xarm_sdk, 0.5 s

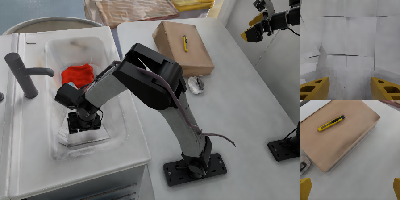R 417 -125 214, 55 51 -66, 67 -74 -2, 94. L 248 542 -54, 17 25 -95, 14 -96 -23, 47. Camera -169 448 670, 56 -21 -80, -23 -97 9
right.set_servo_cartesian([417.0, -124.9, 213.5, -178.6, -48.5, 41.0])
right.set_gripper_position(849)
left.set_servo_cartesian([248.3, 542.1, -53.6, -166.7, -11.2, 5.4])
left.set_gripper_position(424)

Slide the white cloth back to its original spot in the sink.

right.set_servo_cartesian([417.0, -125.0, 213.6, -178.8, -48.5, 41.1])
right.set_gripper_position(850)
left.set_servo_cartesian([234.4, 547.9, -54.0, -165.8, -9.1, 7.7])
left.set_gripper_position(433)
